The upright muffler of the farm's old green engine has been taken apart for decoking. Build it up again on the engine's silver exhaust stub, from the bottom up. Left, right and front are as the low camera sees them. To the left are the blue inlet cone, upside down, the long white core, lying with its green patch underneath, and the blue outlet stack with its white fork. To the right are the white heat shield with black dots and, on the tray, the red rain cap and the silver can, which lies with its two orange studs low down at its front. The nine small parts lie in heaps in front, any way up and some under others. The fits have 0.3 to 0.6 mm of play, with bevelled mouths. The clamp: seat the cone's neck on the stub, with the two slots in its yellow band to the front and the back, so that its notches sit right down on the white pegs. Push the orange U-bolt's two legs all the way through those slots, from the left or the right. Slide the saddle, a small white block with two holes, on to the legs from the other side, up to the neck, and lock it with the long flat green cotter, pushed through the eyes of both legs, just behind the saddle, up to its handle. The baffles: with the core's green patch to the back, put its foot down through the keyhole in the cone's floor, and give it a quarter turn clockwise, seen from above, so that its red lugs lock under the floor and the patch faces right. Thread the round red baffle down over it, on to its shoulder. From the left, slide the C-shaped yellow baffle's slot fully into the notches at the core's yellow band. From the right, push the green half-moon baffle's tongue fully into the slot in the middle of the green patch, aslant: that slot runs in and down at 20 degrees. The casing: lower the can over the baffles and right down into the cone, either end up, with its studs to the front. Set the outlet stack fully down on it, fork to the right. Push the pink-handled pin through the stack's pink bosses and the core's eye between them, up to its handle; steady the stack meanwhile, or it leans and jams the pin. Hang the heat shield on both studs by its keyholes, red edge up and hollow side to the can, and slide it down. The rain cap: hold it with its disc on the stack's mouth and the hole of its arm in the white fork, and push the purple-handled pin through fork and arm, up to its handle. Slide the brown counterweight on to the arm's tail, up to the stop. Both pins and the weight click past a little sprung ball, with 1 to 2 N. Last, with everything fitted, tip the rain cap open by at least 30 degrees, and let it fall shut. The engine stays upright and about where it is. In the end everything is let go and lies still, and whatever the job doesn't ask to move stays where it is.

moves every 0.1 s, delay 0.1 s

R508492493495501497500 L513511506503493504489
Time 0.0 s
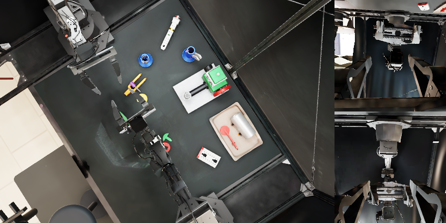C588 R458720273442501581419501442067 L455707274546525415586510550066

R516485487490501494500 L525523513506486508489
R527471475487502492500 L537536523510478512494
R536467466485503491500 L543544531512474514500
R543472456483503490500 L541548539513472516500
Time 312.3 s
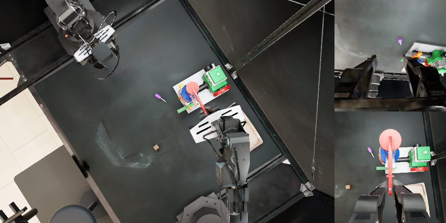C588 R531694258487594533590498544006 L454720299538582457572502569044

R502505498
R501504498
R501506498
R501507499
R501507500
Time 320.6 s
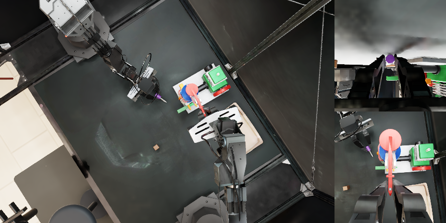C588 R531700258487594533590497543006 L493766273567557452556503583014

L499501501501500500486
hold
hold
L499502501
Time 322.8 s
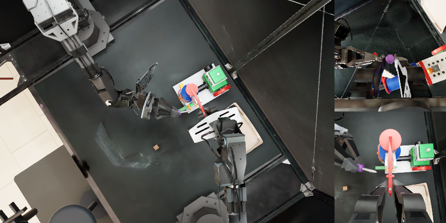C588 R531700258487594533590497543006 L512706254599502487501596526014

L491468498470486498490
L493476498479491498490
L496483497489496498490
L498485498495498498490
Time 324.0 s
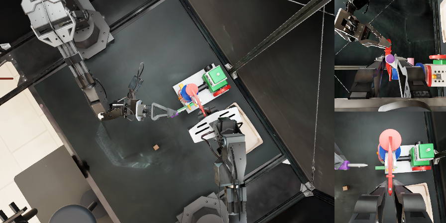C588 R531700258487594533590497543006 L510698254600500501500600497014

L500496500
L500497500
L500497500
hold
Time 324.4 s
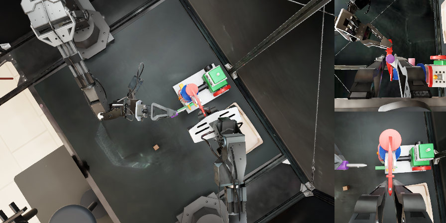C588 R531700258487594533590497543006 L510698254600499501501600497014

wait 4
L505501504501499501490
L509501507
L508501507
L510501508
L511502508
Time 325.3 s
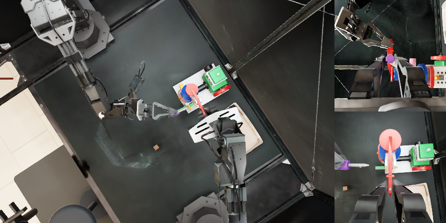C588 R531700258487594533590497543006 L511697255600499501501600496014

L511503508
L509503508
L508503507
L509503507
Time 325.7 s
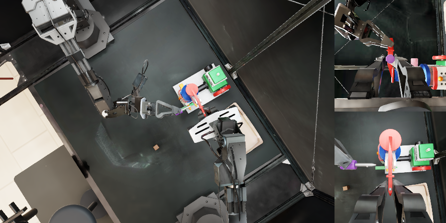C588 R531700258487594533590497543006 L514697256600499501501600496014

L507503507
L506503506
L505504505
L505504505
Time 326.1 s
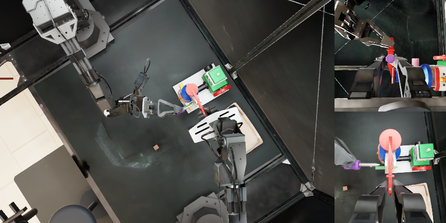C588 R531700258487594533590497543006 L515697257600499501501600496014

L504504505
L503504505
L503504505
L503504504
L502503504
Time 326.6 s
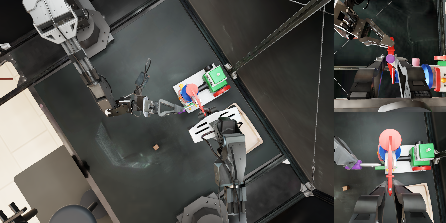C588 R531700258487594533590497543006 L516697258600499501501600496014

L501503503
L500503502
L500502501
L500502500
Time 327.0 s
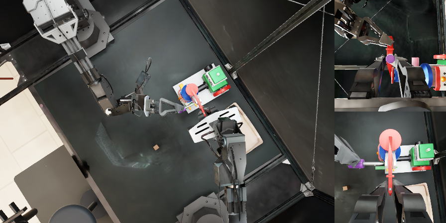C588 R531700258487594533590497543006 L516697258600500501500600497014

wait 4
L501500501
L503500502
L505500502
L507500504
L507500503
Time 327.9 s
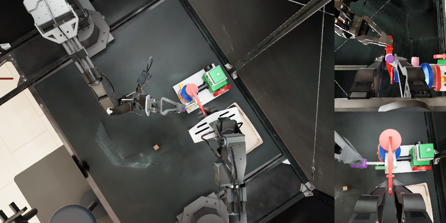C588 R531700258487594533590497543006 L517698259600500501500600497014

L508499503
L506500503
L506501503
L505501503
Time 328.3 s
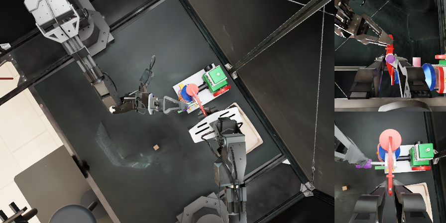C588 R531700258487594533590497543006 L519697260600499501501600497014

L504501502
L503501502
L503501502
L503501502
L503501502
L502501502
L502501502
L502501501
L502501501
L502501501
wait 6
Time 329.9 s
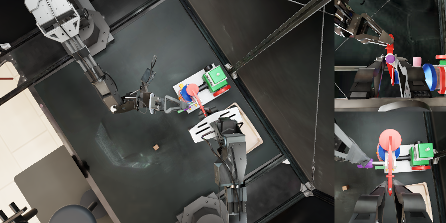C588 R532700257487594533590497543006 L520697260600499501501600497014

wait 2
L502501501
L505501502
L508501504
L509501505
L506501503
L506501503
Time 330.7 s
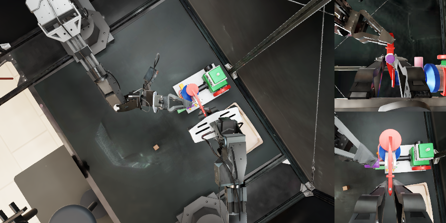C588 R531700257487594533590498543006 L523697262600499501501600497014

L506501503
L506501503
L504501502
L503501502
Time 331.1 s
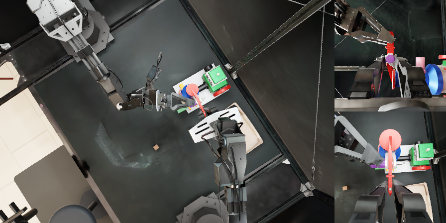C588 R531700258487594533590497543006 L524697262600499501501600497014

L502501502
L502501502
hold
L501501501
L501501501
L501501501
hold
R500501500499500500514 L499500499
R500500500500499500514 L497500498
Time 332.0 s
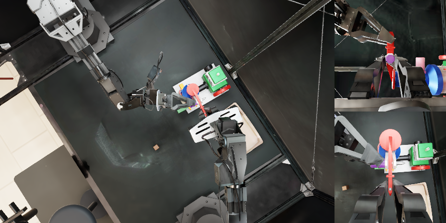C588 R531700257487594533590497543008 L525697262600500501500600497014

R500501500500499500510 L497500498
R503501501 L496500497
R503501500 L496500497
R503501500 L496500496
R503501500 L496500497
R503501500 L496500496
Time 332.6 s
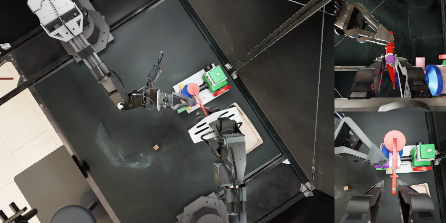C588 R531700257486594533590498544019 L525697263600499501501600497014

R503501500 L496500497
R503501500 L496500497
R503501500 L497500497
R502501500 L498500497
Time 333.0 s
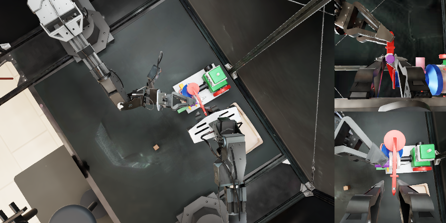C588 R531700257486594533590498544019 L525697263600499502501600497014

R502501500 L497500496
L498500497
L498500498
hold
hold
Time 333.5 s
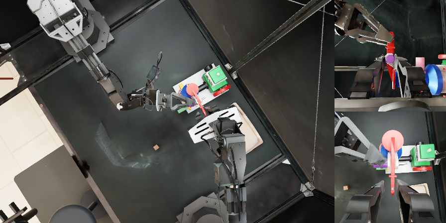C588 R531700257486594533590498544019 L524698262600500501500600497014

hold
R503491497
R504481494
R495473489504493498500
R486469487509486496500
R471477485515474493523
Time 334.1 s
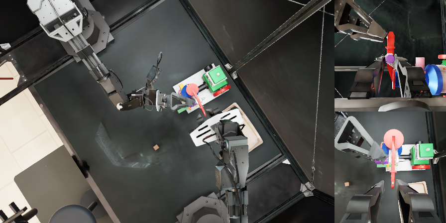C588 R530694255487593534586494550019 L524698262600500501500600497014

R458487484519464490523
R453501483521460488513
R454509483522459486500
R458515484522459484500
